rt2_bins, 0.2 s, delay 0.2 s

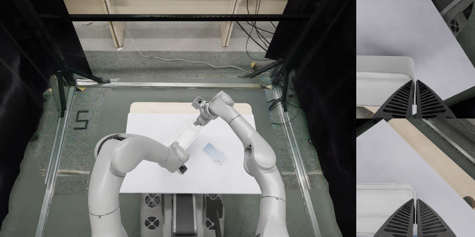R 666 -55 121, 16 27 -95, 76 -65 -5, 5. L 450 122 122, 26 23 -94, -76 65 -5, 5. Camera 47 54 1314, 48 -1 -88, 1 -100 1

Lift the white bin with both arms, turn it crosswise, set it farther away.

0 131 118 128 128 127 113 253 143 129 128 128 128 114 253
